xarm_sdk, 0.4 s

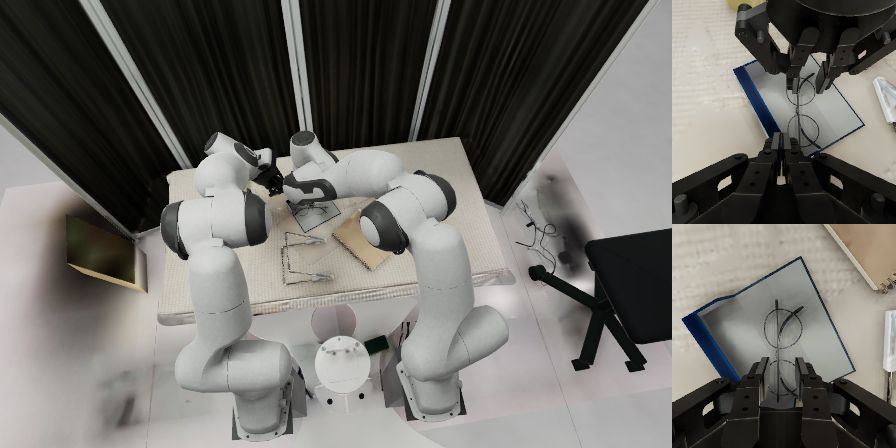R 594 59 79, 0 1 -100, -100 5 0, 24. L 630 143 102, -5 -59 -81, -100 5 2, 2. Camera -160 20 1255, 48 -3 -88, -10 -100 -2
right.set_servo_cartesian([594.3, 58.7, 78.8, 179.9, 0.3, -92.7])
right.set_gripper_position(238)
left.set_servo_cartesian([630.4, 142.6, 102.0, 178.3, -35.9, -91.8])
left.set_gripper_position(17)

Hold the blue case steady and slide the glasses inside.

right.set_servo_cartesian([600.7, 66.4, 72.0, 179.9, 0.1, -92.7])
left.set_servo_cartesian([630.8, 142.8, 101.8, 178.4, -36.0, -91.9])
left.set_gripper_position(14)
